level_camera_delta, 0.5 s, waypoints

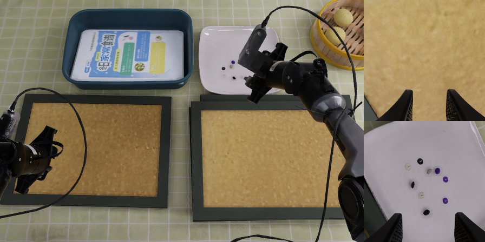R 174 733 466, -23 79 56, 47 -41 78, 39. L -299 762 251, -1 95 31, 41 -28 87, 25. Camera 866, 0 91 41, 100 0 0

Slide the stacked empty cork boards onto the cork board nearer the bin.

R570510478482527505501 L558489539491531506507
